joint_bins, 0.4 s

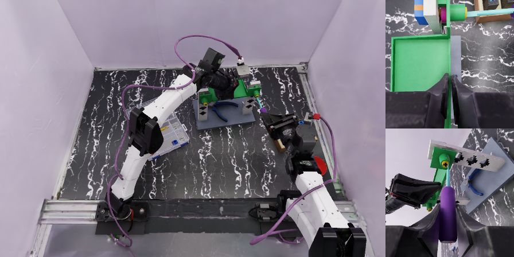R joints -1 43 18 16 -12 70, 304 -238 201, 97 20 -16, -9 -34 -93, 22. L joints -40 135 138 -47 30 29, 413 -123 191, 15 -78 -61, -99 -17 -3, 3. Camera -186 13 939, 51 2 -86, 1 -100 -2

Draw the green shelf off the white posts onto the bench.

127 125 129 127 127 129 0 128 128 128 128 128 128 0
